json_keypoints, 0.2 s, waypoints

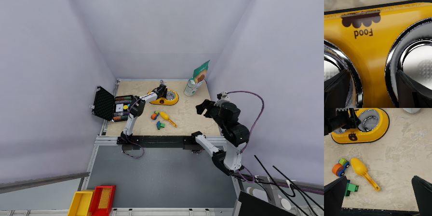R 134 -270 399, 89 15 -42, 1 -95 -31, 85. L 500 -14 44, 72 -20 -66, -23 -97 4, 57. Camera -175 -3 959, 48 0 -88, 0 -100 0
{"right": {"points": [27.1, -288.3, 450.2, 133.7, -220.2, 415.8, 135.1, -320.3, 383.2]}, "left": {"points": [413.4, 10.4, 123.6, 491.2, -51.2, 45.9, 509.2, 23.9, 42.8]}}

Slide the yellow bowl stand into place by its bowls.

{"right": {"points": [27.1, -288.3, 450.3, 133.7, -220.2, 416.0, 135.1, -320.4, 383.3]}, "left": {"points": [384.5, 1.7, 116.4, 436.6, -75.2, 32.0, 475.7, -13.4, 31.6]}}
